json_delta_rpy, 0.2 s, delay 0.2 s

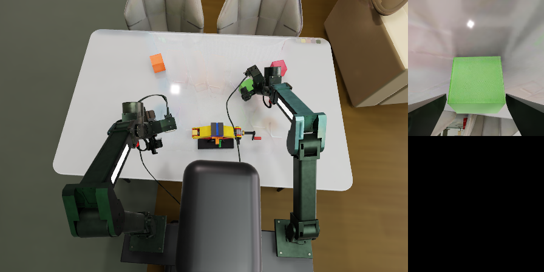R 616 -140 52, 55 34 -77, -53 85 -1, 77. L 352 248 152, 37 -18 -91, 91 27 32, 63. Camera 46 49 949, 34 2 -94, 3 -100 -1

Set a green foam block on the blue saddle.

{"right": {"position": {"x": 0.8, "y": 1.2, "z": -5.3}, "grip": 0.80}}
